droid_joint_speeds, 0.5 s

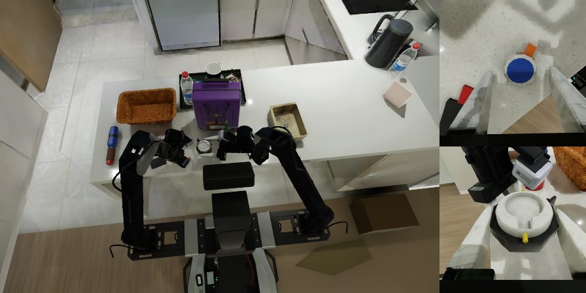R joints 35 142 -52 -77 43 -11, 348 68 120, 18 97 -16, 98 -19 -1, 68. L joints -23 124 -54 0 -5 21, 340 176 29, 23 -22 -95, -69 -72 0, 59. Camera -141 27 1065, 46 -3 -89, -10 -100 -2

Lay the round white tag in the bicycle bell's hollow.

[0.00, 0.00, 0.00, 0.00, 0.00, 0.00, 0.73, -0.01, 0.07, 0.00, -0.08, 0.00, 0.00, 0.44]
